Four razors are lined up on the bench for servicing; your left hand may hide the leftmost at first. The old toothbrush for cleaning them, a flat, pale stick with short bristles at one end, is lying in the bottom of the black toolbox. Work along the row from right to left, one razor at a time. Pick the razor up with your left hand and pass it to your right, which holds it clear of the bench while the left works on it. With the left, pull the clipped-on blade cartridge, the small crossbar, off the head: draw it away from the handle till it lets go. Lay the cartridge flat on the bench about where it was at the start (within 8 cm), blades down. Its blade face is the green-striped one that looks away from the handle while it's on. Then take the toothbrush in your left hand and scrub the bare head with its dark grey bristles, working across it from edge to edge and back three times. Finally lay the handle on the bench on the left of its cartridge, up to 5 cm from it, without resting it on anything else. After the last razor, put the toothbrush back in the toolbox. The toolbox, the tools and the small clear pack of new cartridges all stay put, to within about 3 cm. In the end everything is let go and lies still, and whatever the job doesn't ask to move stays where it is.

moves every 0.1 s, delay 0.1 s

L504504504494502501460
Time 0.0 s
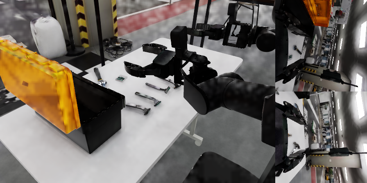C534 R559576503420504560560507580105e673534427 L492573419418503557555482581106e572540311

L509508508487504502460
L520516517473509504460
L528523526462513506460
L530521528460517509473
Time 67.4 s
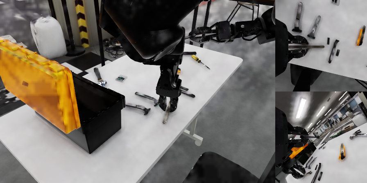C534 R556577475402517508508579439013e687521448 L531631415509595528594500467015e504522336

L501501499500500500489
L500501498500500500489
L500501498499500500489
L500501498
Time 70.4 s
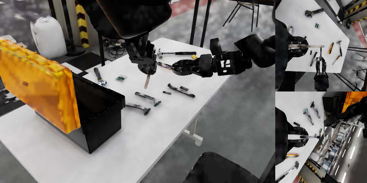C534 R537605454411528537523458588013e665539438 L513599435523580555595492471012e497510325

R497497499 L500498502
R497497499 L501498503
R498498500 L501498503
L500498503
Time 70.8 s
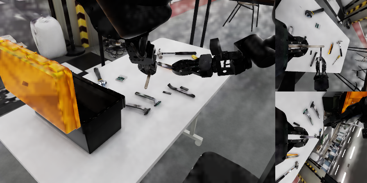C534 R537605453411528537523458588013e665539438 L513599435523580555595492471012e497510325

L500498502
L500498502
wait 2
L501501502501499501508
L501503502
L504507502499499501500
L503510504
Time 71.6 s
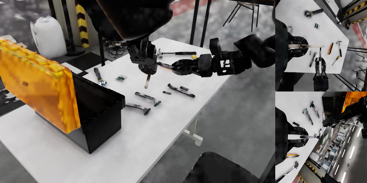C534 R537605453411528537523458588013e665540438 L513600436522580556596494472012e498511326

L503509502
L500507499
L501502503498499500500
L502499507
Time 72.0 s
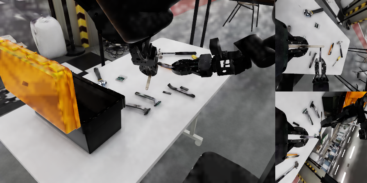C534 R537605453411528537523458588013e665540438 L514602437521581555596494472012e498512328

L502495510499500501500
L500496508498500501500
L499499501
L497502495
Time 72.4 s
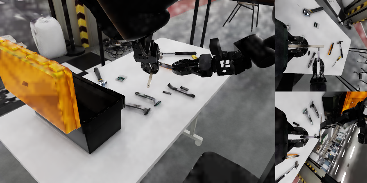C534 R537605454411528537523458588013e665540438 L515601440521582553596494472012e498513331

L494506486498500501500
L496509482
L497508484498500500500
L499507487497500500500
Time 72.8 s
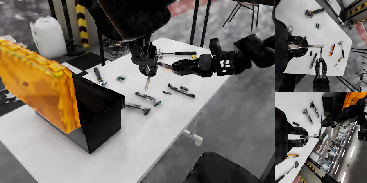C534 R537605454411528537523458588013e665540438 L513603436519583552596495473012e497512329

L501502496
L502499503
L504495511498500500500
L504493515
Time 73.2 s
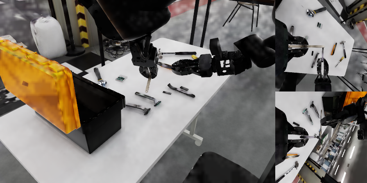C534 R537605454411528537523458588013e665540438 L514604435520584550596494473012e497512330

L502492515499500501500
L500495510
L498499502499500501500
L496503494
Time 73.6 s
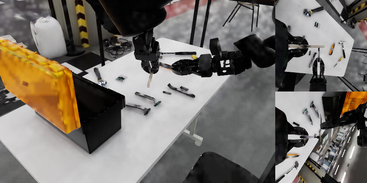C534 R537605453411528537523458588013e665540438 L515601440519585549596494472012e497513335

L495506487498500501500
L495508482
L498508484497500500500e503503490
L498507486e503503493
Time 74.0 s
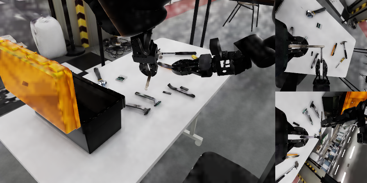C534 R537605453411528537523458588013e665540438 L513603436518586547596495473012e497512333

L501501497
L502498503498500500500
L504495511
L503492517499500501500
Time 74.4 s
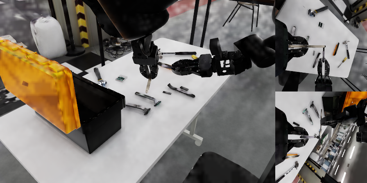C534 R537605453411528537523458588013e665540438 L514604435518588545596494473012e497513333

L501493514
L501494511498500500500
L498500501
L496502496
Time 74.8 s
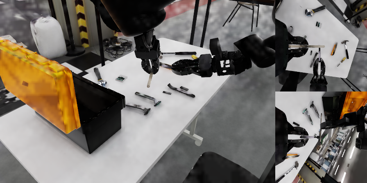C534 R537605453411528537523458588013e665540438 L515601440518589543596494473012e497514339

L494506487498500501500
L496509481
L498508483
L498507486498500500500
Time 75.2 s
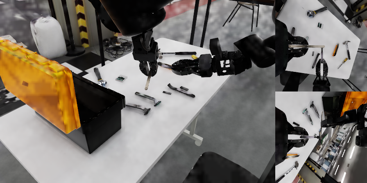C534 R537605453411528537523458588013e665540438 L513603436517589542596495473012e497513337

L501502496
L503499503497500500500
L504495511
L503492517499500501500
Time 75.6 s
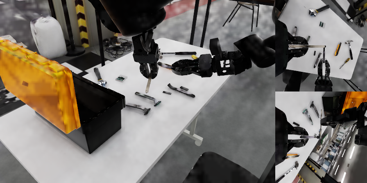C534 R537605453411528537523458588013e665540438 L514604435517590539596494473012e497513338

L501493514
L501494511498500501500
L498500500e502504503
L496502494e502503493
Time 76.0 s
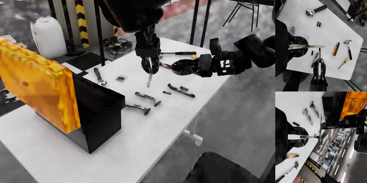C534 R537605453411528537523458588013e665540438 L515601440516591537596495473012e497514343

L498502489
L498498492
L496494489
L494492483
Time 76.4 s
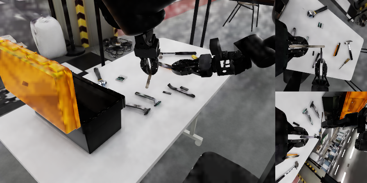C534 R537605453411528537523458588013e665540438 L514601437516592537596495473012e497514341

L495493485
L497495489
L498498494
L499499497
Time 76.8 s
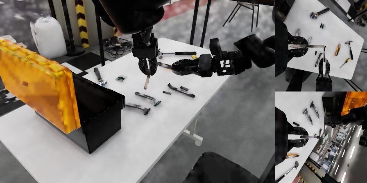C534 R537605453411528537523458588013e665540438 L512599432515592537596495473012e496512336

hold
hold
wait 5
L501505492499500500490
L502509484497501501490
